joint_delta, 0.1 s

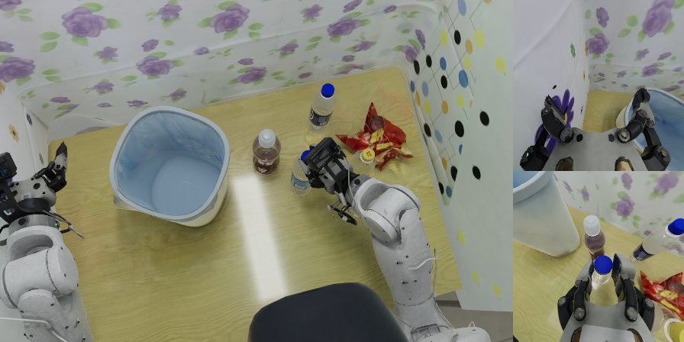R joints -83 -79 91 -124 -65 -20 62, 469 -158 240, 77 45 -45, 50 -86 0, 34. L joints 58 -61 -100 -119 63 10 -71, 549 375 460, 96 7 -28, 8 -100 1, 120. Camera 197 38 1279, 25 -7 -97, -26 -96 0

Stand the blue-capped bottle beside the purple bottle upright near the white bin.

R526500503478515512535482
